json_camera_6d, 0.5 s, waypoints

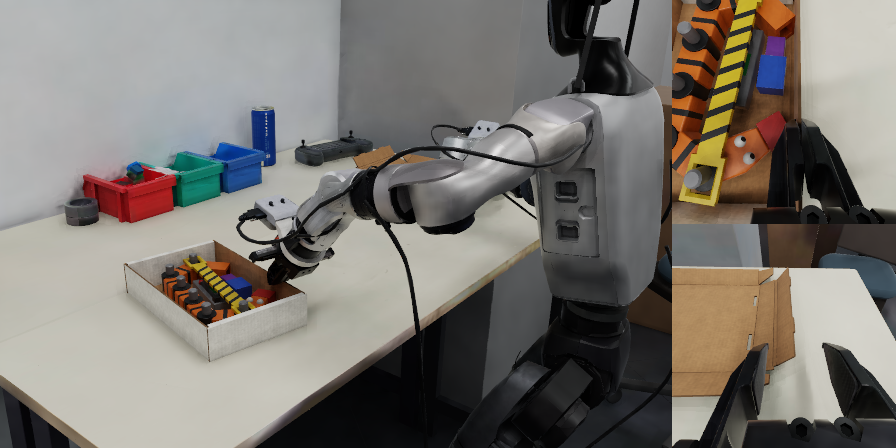R 327 -97 1442, 57 19 80, 78 19 -60, 46. L -90 81 1020, -42 50 75, 78 -23 59, 2. Camera 478, 0 -94 -35
{"right": {"position": [0.327, -0.097, 1.442], "rotation": [0.268, -0.962, 0.043, 0.775, 0.189, -0.603], "gripper": 0.046}, "left": {"position": [-0.090, 0.081, 1.020], "rotation": [-0.467, -0.835, 0.291, 0.776, -0.229, 0.588], "gripper": 0.002}}

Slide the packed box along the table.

{"right": {"position": [0.316, -0.104, 1.439], "rotation": [0.254, -0.967, 0.023, 0.794, 0.195, -0.576], "gripper": 0.048}, "left": {"position": [-0.092, 0.083, 1.015], "rotation": [-0.484, -0.824, 0.295, 0.762, -0.231, 0.605], "gripper": 0.026}}
